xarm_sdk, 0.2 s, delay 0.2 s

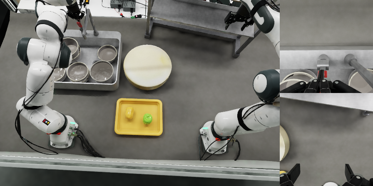R 519 -522 438, -11 1 -99, -6 -100 0, 89. L 715 464 247, 1 -1 -100, 1 -100 1, 0. Camera -190 7 1220, 35 0 -94, 4 -100 1
right.set_servo_cartesian([519.4, -522.0, 437.6, -179.9, 6.5, -3.2])
right.set_gripper_position(849)
left.set_servo_cartesian([715.1, 464.5, 247.0, 179.2, -0.4, 0.6])
left.set_gripper_position(5)

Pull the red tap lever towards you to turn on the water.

left.set_servo_cartesian([676.9, 468.4, 230.2, 180.2, 0.3, -0.1])
left.set_gripper_position(0)
